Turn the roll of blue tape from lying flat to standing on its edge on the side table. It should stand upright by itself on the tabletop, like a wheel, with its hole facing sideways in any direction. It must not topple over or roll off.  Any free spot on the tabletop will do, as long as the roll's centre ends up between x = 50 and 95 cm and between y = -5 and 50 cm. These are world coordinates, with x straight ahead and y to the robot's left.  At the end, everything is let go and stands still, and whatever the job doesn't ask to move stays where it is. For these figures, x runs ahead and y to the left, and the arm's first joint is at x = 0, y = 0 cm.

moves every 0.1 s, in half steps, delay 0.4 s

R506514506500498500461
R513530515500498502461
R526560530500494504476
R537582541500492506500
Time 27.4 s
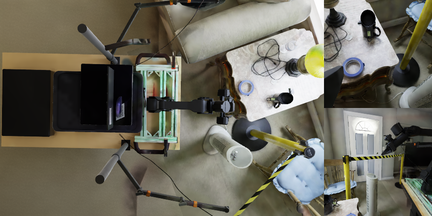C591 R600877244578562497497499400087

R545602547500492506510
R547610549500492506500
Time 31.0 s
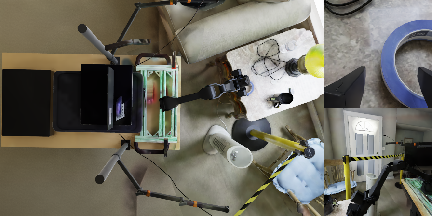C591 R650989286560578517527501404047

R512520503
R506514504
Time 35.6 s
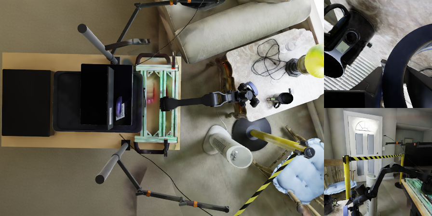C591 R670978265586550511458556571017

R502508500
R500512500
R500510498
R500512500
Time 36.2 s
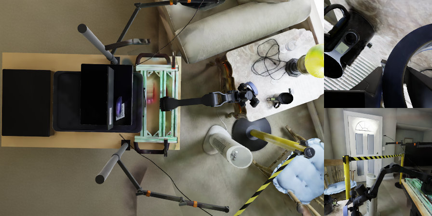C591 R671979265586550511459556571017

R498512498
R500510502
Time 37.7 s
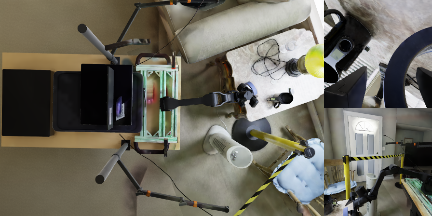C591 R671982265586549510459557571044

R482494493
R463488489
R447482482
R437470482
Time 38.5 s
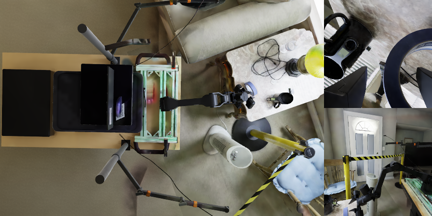C591 R661978262586550510459557571044

R474480496
R490490499
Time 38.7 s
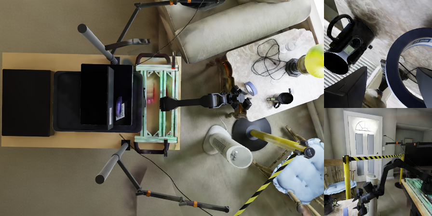C591 R654974260586549510459557571044

R496496500
hold
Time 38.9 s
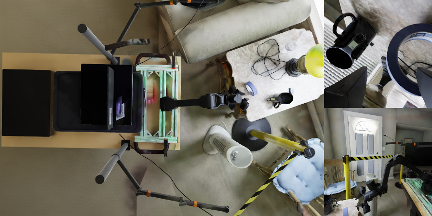C591 R650970260586549510459557571044

hold
hold
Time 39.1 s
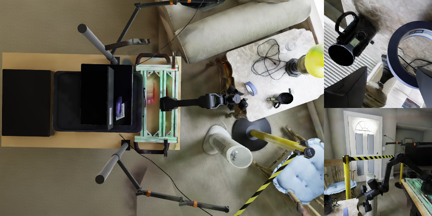C591 R649969260586549510459557571044

hold
hold
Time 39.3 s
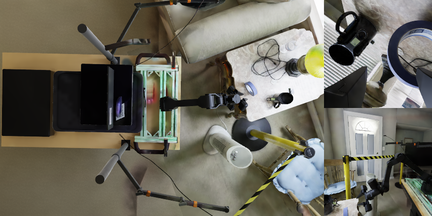C591 R648969260586549510459557571044

hold
hold
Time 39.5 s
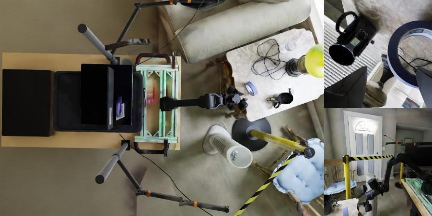C591 R648969260586549510459557571044

hold
hold
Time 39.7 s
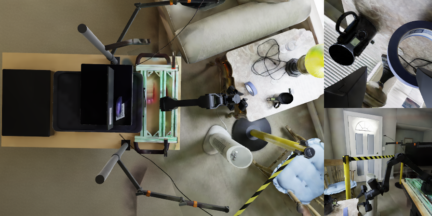C591 R649969260586549510459557571044

hold
hold
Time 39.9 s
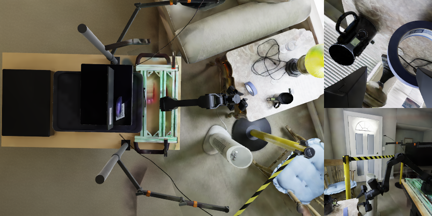C591 R648969260586549510459557571044

hold
hold
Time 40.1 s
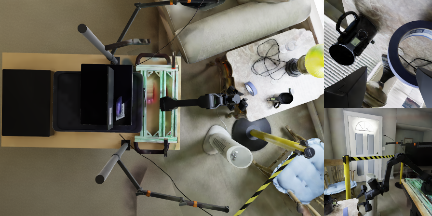C591 R649969260586549510459557571044

done
